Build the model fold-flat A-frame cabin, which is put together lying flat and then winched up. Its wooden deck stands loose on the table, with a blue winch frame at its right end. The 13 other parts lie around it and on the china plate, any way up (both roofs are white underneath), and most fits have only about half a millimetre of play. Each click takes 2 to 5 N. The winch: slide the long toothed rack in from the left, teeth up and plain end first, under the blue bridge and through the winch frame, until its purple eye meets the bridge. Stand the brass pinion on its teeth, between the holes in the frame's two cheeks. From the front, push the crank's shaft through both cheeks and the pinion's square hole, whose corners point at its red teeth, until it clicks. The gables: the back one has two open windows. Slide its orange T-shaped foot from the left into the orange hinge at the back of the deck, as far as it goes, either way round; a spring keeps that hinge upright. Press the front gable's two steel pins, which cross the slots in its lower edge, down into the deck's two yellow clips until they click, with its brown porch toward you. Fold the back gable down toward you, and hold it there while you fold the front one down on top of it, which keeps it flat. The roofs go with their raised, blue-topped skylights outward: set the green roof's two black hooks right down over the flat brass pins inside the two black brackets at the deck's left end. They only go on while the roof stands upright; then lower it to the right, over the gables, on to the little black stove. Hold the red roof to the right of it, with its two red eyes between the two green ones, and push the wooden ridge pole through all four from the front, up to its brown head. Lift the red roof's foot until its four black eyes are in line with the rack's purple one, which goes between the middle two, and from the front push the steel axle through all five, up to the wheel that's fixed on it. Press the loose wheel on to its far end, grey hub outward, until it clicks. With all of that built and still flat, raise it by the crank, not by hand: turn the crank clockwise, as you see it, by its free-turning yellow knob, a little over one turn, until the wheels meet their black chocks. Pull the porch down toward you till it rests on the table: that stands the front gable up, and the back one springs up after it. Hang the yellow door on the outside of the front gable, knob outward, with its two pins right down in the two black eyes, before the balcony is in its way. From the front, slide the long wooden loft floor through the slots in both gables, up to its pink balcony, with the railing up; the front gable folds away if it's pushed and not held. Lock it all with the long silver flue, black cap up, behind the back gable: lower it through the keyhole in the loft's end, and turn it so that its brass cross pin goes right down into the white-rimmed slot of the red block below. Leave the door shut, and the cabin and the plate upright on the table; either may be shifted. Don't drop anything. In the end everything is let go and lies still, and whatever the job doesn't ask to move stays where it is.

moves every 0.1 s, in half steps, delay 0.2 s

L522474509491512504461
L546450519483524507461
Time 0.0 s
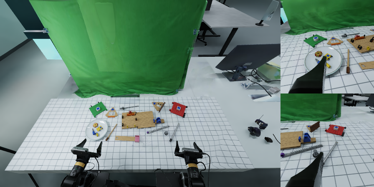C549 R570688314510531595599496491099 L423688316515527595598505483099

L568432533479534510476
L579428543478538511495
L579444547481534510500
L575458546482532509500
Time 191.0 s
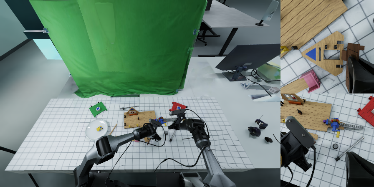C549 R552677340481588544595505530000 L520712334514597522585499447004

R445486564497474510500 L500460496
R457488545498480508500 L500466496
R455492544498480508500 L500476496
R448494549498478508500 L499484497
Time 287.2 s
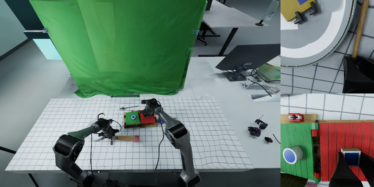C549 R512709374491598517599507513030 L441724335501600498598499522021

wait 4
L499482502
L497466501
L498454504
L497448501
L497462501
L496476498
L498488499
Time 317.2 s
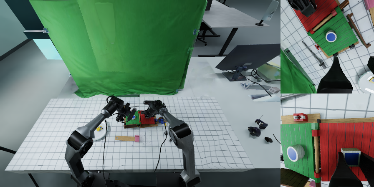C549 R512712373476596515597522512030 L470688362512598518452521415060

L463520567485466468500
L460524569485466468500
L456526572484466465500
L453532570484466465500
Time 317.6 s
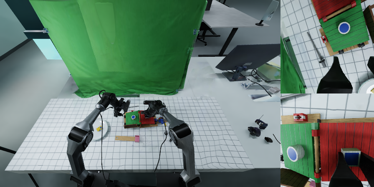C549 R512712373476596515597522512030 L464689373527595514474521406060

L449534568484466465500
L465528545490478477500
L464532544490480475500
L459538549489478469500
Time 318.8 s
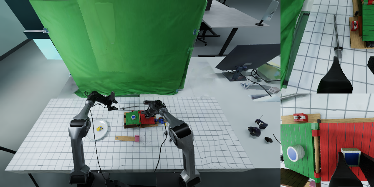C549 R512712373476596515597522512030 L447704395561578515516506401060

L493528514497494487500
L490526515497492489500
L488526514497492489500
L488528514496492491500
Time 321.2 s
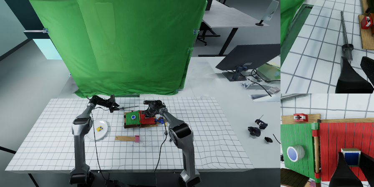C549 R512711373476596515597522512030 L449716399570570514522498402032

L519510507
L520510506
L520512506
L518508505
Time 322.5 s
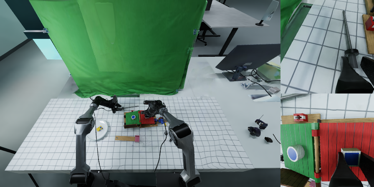C549 R512711373476596515597522512030 L453720400570570515522499402032

hold
L500500500500498500468
L500500500500500500468
L500500500500500500484
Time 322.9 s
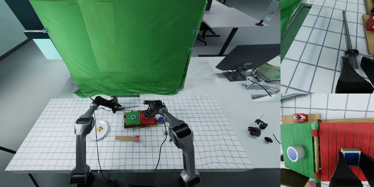C549 R512711373476596515597522512030 L453720400570570515522499402024

L501498498500500500487
L501500498500500500487
L501500498500500500487
hold
hold
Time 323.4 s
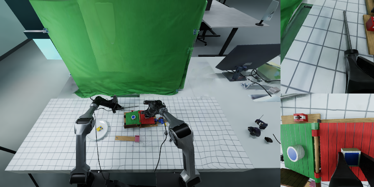C549 R512711373476596515597522512030 L453720400570570515522499402014

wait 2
L504476497501496503490
L508454497501492503490
L529434497505480503490
L547420497510468503490
L560420484512458502490
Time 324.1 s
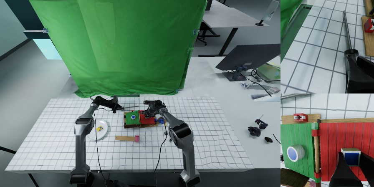C549 R512711373476596515597522512030 L454717399569571516524499403014

L566420473513452500490
L559430463511454497490
L551438459510458494490
L540448462508464493490
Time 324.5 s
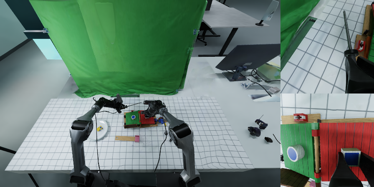C549 R512711373476596515597522512030 L465706394561572533543505410014

L534454457507464490490
L531456449506464489490
L531458444506464488490
L528462438505466487490
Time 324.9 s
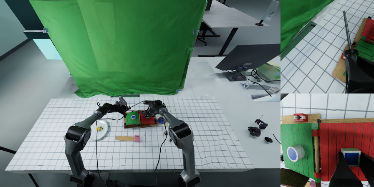C549 R512711373476596515597522512030 L472699384555569547559507420014

L522468435504468484490
L519470433504466484490
L510476458504476488490
L507478456502476488490
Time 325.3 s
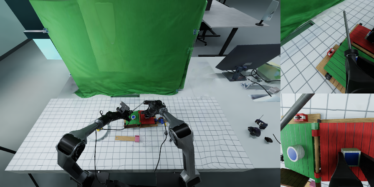C549 R512711373476596515597522512030 L478695372550566557572505431014

L505482446501474485490
L508484432500470482490
L505484455501478485490
L501486455499478484490
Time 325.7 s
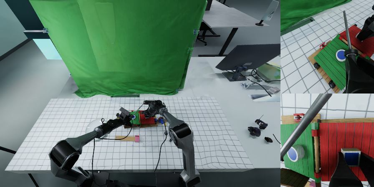C549 R512711373476596515597522512030 L480694361546563562581500441014

L502488445498476481490
L504492432498474481490
L503496429496470478490
L501498428495468475490
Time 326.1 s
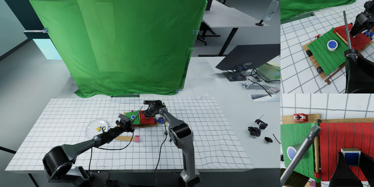C549 R512711373476596515597522512030 L481694350543561566586493450014

L499498441494472477490
L508498441493472474490
L516500438492470471490
L516498452494474477490
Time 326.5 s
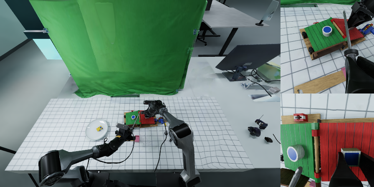C549 R512711373476596515597522512030 L482696336540560569591481464014

L528498458494474477490
L542502458494474477490
L546502463494476477490
L558502467494478477490
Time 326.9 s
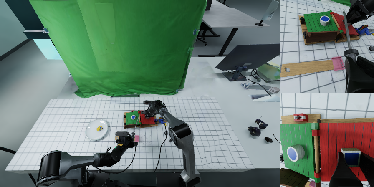C549 R512711373476596515597522512030 L485697326538559572592468477014

L569504470496480478490
L576506470496480478490
L581510474498480479490
L583512480498482481490
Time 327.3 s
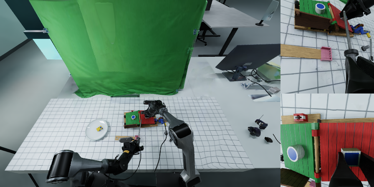C549 R512711373476596515597522512030 L495699319537558573590457489014

L585514483500484482490
L558508492502488488490
L558512496502488488490
L565518500503488486490
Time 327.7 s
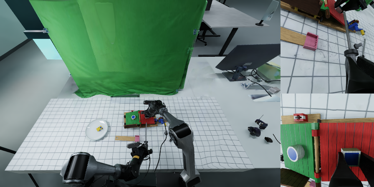C549 R512711373476596515597522512030 L508702314536556575585448498014

L579524500504486484490
L558516501504490488490
L553518507506492489490
L550520512506492489490
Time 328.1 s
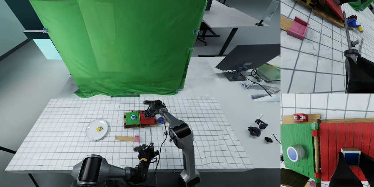C549 R512711373476596515597522512030 L518706313535554577582443504014

L553522514506490489490
L549516514505492491490
L542510515506494492490
L525502513505496494490
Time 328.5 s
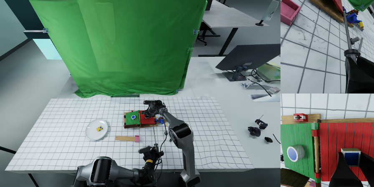C549 R512711373476596515597522512030 L526711314534553578579439507014

L517504515505496496490
L515504519506496497490
L517504520506496497490
L516504522506496497490
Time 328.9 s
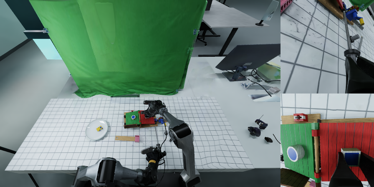C549 R512711373476596515597522512030 L529714314534552579577437508014

L516504522506496497490
L515502523506496497490
L513502523506496497490
L510498519506498497490
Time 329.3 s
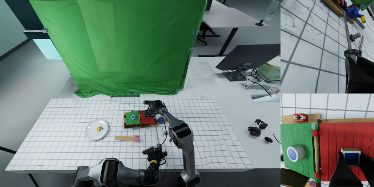C549 R512711373476596515597522512030 L531716315533551579577437509014

L507494517506498497490
L506492514505498498490
L506492514505498498490
L505492516505498498490
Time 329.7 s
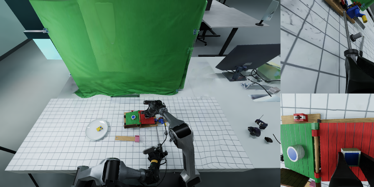C549 R512711373476596515597522512030 L532717315533551579576436509014

L503492515505498498490
L503494513
L503494508
L503496504
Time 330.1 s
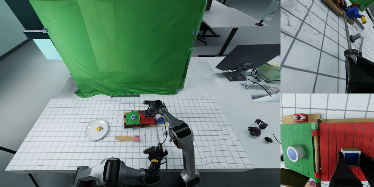C549 R512711373476596515597522512030 L533717316533550580576436509014

hold
hold
hold
hold
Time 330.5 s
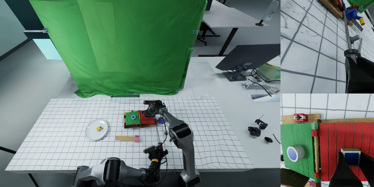C549 R512711373476596515597522512030 L533716317533549581576435508014

L497502501
L495502502499496502490
L494500503
L495500504
L496502503
L498502504
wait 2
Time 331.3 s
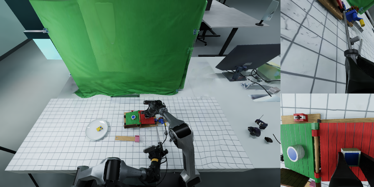C549 R512711373476596515597522512030 L533716318532548581576435509014

hold
L498504499
hold
hold
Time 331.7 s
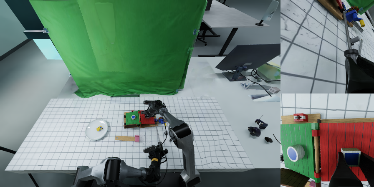C549 R512711373476596515597522512030 L533716318532549581576435509014

hold
hold
hold
L500500500
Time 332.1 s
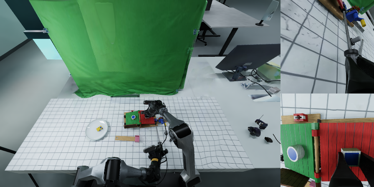C549 R512711373476596515597522512030 L533716318531549581576436510014

L499500502
L500500504
L499500506
L499500506
L500500504
L501500503
L501498503
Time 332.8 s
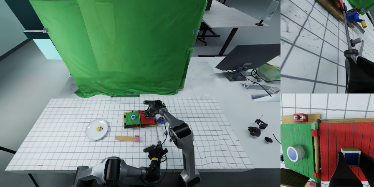C549 R512711373476596515597522512030 L532716319531549582576436510014

L502498505
L501498507
L501498507
L500498509
L500498509
L500498509
L500498509
L500498509
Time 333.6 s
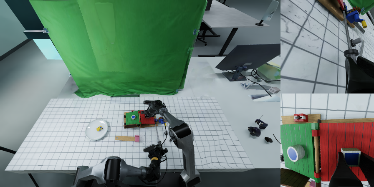C549 R512711374476596516597522512030 L532716319531549581576436510014

L499496506
L496496507
L496498507
L497496505
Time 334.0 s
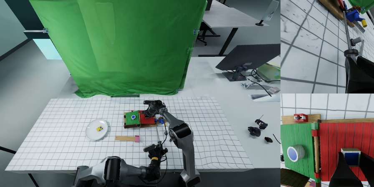C549 R512711374476596516597522512030 L533717319532550581576436510014

L497496505
L497496505
L497496505
L497498505
L497498505
L498498504
L498498504
L498498504
L498498504
L498498504
L498498504
L498498504
L498498504
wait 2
L499500497
L500500491
L500498491
L500498487
L501498485
L500498482
L499496479
L499496479
L498496481
L500496482
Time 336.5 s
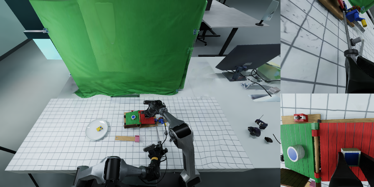C549 R512711374476596516597522512030 L532716320532549581576436509014

L502498483
L502500483
L503500481
L503500481
L503500481
L503500481
L503500481
L502500483
L500500487
L501502489
L502502492
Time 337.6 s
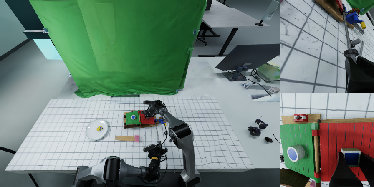C549 R512711373476596515597522511030 L532716320531549582576436510014

L503504495
L505504496
L506504497
L506504497
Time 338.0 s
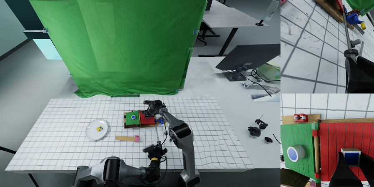C549 R512711373476596515597522511030 L531715319530549582576436511014

L505502496
L504502497
L504504497
L504502497
L504502497
L504502497
L504502497
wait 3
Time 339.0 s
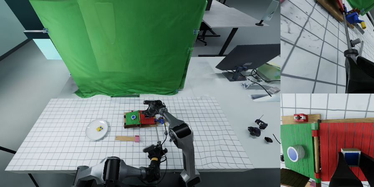C549 R512711373476596515597522511030 L532715319530549582576436510014

hold
L499500502
L501500503
L500500504
L499500506
L498502508
L498502508
L497502510
L496502512
L496502512
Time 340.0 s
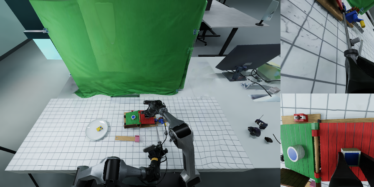C549 R512711373476596515597522511030 L532715319532549581576436509014

L496502512
L495502513
L495502513
L495502513
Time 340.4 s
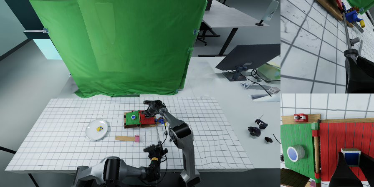C549 R512711373476596515597522511030 L533715319532549581576435509014

L496502512
L494502511
L494502511
L494502511
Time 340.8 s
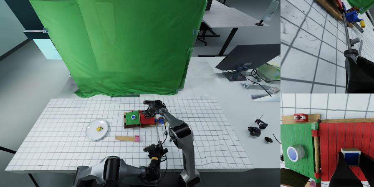C549 R512711373476596516597522512030 L533716319532549581576435509014

L494502511
L494502511
L495502509
L495502509
L495500509
L495500509
L495500509
L496500507
L496500507
L496500507
L496500507
L497500505
L497500505
L497500505
L497500505
L497500505
L495500504
L495500504
L496500503
L496500503
L496500503
L496500503
L498500504
L498500504
L496500503
hold
L497500496
L499500488
L499500484
L499500479
L500500478503498499490
L500500473
L502498474503498499490
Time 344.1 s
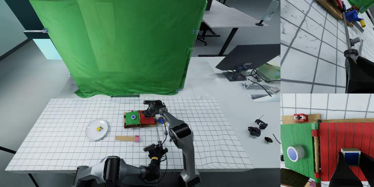C549 R512711374476596516597522512030 L533716320532550581576436509014

L504498475504498497490
L507498477
L509500478
L511500474
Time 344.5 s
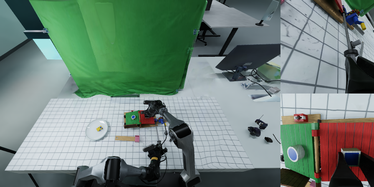C549 R512711373476596516597522511030 L531716320530548583576436509014

L512500472
L513502471498506499490
L513502471498506499490
L513502471498506499490
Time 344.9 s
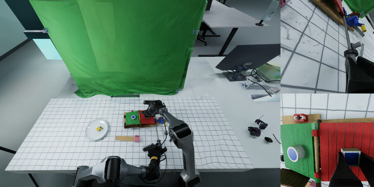C549 R512711373476596516597522511030 L531716321529547583576436510014

L513502471498506499490
L513502475498506499490
L510502480
L509502482
L509500482
L509500482
L509502482
L510500485
L508500488
L506502492
L507502495
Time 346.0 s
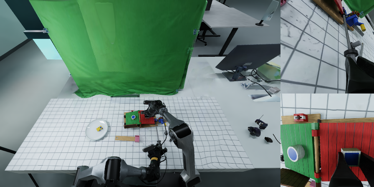C549 R512711373476596515597522511030 L531715320529547583576436510014

L506500497
L505500498
L505500498
L504500497
L504500497
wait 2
L503502499
L502500501
L501500503
L500500504
L497500505500498500490
L496500507
L497500510
L497500510
L496500512
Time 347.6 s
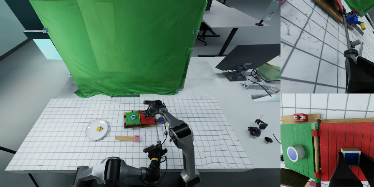C549 R512711373476596515597522512030 L532716320530547583576436509014

L496500512
L495500513
L497500514
L496500516
L497500514
L495500513
L495498513
L495498513
L494498512
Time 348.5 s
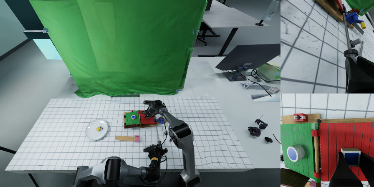C549 R512711373476596515597522512030 L532716320531548582576435509014

L494500511
L494498511
L495498509
L495500504
hold
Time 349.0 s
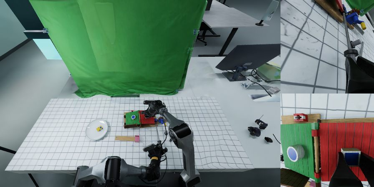C549 R512711373476596515597522512030 L532716321531548582576435509014

hold
L497498501
L497498501
L497500501
L496498503
L496498503
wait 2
L497500505
L496500507
L497500510
L498500512
L497500514
L497500514
L498500512
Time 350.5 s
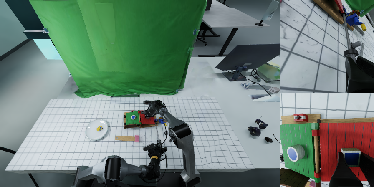C549 R512711373476596515597522511030 L532716322530548583576435510014

L498500512
L498502512
L498502512
L500500513
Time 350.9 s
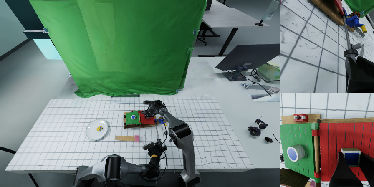C549 R512711373476596515597522511030 L532716324530547583576435510014

L500500513
L500500513
L501500512
L501500512
